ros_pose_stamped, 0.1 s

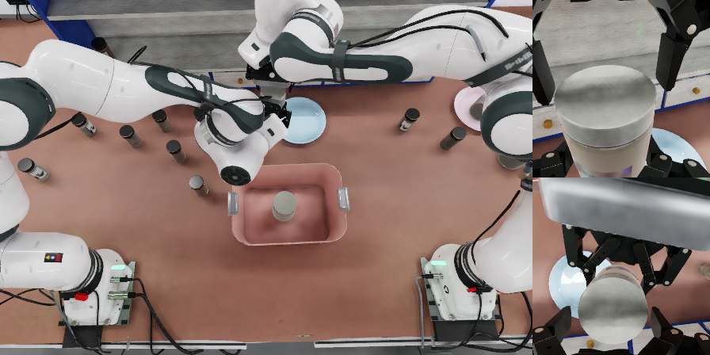R 478 2 247, 1 -1 -100, 12 99 -1, 86. L 474 4 181, 85 -27 -45, -30 -95 0, 71. Camera -88 27 1045, 35 0 -94, -1 -100 -1
right_pose: {position: {x: 0.4775, y: 0.0018, z: 0.2466}, orientation: {x: 0.059, y: 0.998, z: -0.003, w: 0.003}}
right_gripper: {position: 0.0858}
left_pose: {position: {x: 0.4740, y: 0.0041, z: 0.1810}, orientation: {x: 0.842, y: -0.132, z: 0.518, w: 0.079}}
left_gripper: {position: 0.0709}

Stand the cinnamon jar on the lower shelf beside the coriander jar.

right_pose: {position: {x: 0.4633, y: 0.0055, z: 0.2726}, orientation: {x: 0.117, y: 0.993, z: -0.003, w: 0.002}}
right_gripper: {position: 0.0861}
left_pose: {position: {x: 0.4750, y: 0.0097, z: 0.1806}, orientation: {x: 0.842, y: -0.133, z: 0.516, w: 0.081}}
left_gripper: {position: 0.0303}
